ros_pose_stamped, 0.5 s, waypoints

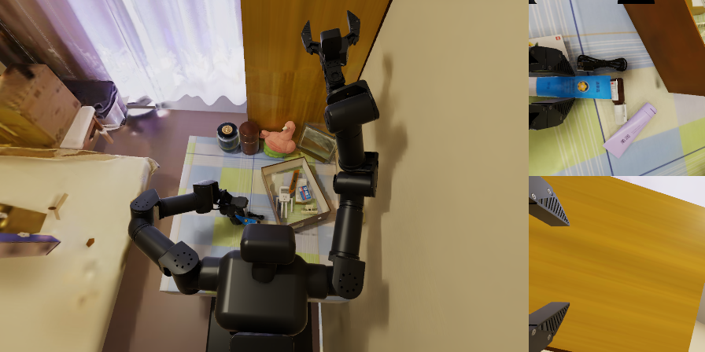R 708 -151 893, 99 10 13, 6 -96 27, 108. L 343 126 25, -8 -35 -93, -98 22 0, 34. Camera -119 11 1429, 45 0 -89, 5 -100 2
right_pose: {position: {x: 0.7083, y: -0.1512, z: 0.8928}, orientation: {x: 0.649, y: 0.124, z: 0.747, w: 0.067}}
right_gripper: {position: 0.1078}
left_pose: {position: {x: 0.3433, y: 0.1260, z: 0.0249}, orientation: {x: 0.614, y: -0.767, z: 0.113, w: 0.145}}
left_gripper: {position: 0.0336}

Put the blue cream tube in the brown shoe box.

right_pose: {position: {x: 0.7081, y: -0.1512, z: 0.8933}, orientation: {x: 0.650, y: 0.124, z: 0.747, w: 0.062}}
left_pose: {position: {x: 0.3427, y: 0.1258, z: 0.0548}, orientation: {x: 0.615, y: -0.767, z: 0.113, w: 0.144}}
left_gripper: {position: 0.0000}
